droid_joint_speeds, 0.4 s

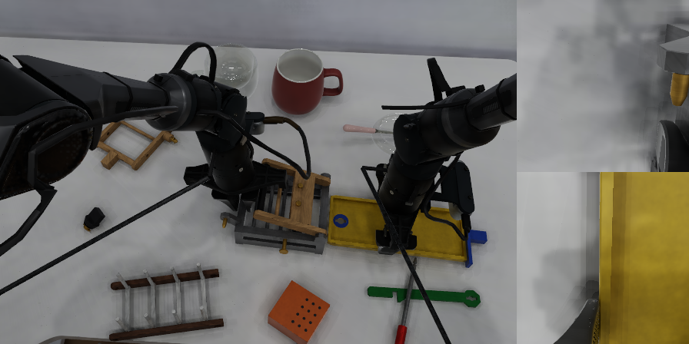R joints 16 138 -71 0 27 113, 351 -195 26, 0 0 -100, -100 8 0, 84. L joints -32 146 -97 -8 41 -23, 369 25 38, -2 -14 -99, -7 -99 14, 14. Camera 8 -16 694, 54 3 -84, 5 -100 0

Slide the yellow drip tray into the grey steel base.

[0.04, 0.02, -0.08, 0.01, 0.08, 0.01, 0.57, 0.00, 0.00, 0.00, 0.00, 0.00, -0.01, 1.00]
